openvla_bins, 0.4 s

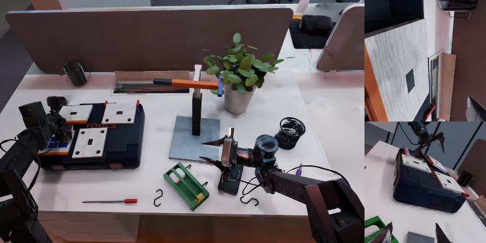R 69 93 747, -98 -13 16, 16 -96 21, 35. L -431 -30 894, 2 -32 95, -3 -95 -32, 84. Camera 815, -3 -61 -79

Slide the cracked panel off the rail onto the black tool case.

128 128 128 128 128 128 104 128 144 109 127 127 126 245
